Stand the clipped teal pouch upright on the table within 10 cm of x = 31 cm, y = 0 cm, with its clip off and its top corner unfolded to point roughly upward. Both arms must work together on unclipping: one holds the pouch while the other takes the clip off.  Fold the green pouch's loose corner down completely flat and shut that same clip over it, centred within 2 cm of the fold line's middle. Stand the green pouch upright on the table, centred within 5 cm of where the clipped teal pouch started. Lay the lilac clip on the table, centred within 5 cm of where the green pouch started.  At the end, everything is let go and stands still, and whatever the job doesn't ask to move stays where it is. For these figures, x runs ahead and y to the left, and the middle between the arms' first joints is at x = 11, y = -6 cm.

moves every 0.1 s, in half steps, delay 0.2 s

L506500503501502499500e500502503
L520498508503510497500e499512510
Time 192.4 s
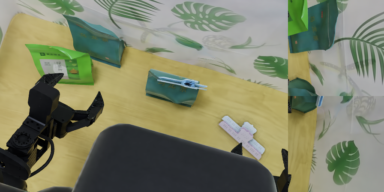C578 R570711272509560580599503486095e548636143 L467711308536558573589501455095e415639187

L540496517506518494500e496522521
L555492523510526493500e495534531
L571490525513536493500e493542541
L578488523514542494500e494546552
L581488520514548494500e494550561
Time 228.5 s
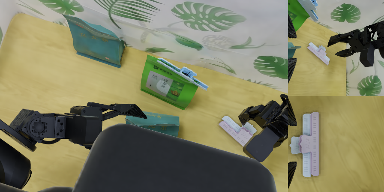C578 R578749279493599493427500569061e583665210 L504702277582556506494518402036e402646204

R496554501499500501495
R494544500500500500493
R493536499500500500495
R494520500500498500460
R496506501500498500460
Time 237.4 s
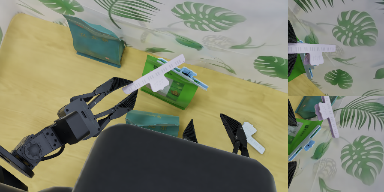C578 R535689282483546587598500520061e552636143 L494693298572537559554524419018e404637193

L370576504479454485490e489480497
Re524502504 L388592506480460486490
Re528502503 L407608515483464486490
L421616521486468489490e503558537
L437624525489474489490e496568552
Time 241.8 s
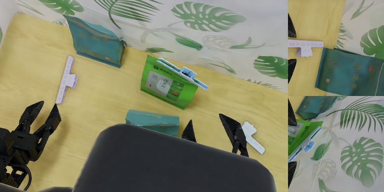C578 R534689282482546587598500520061e560637144 L436749300529546584595480478038e405649204

hold
hold
hold
hold
hold
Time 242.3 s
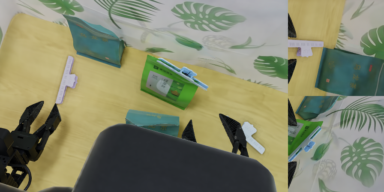C578 R534689282482546587598500520061e560637144 L436749300529546584595480478038e405649204

done
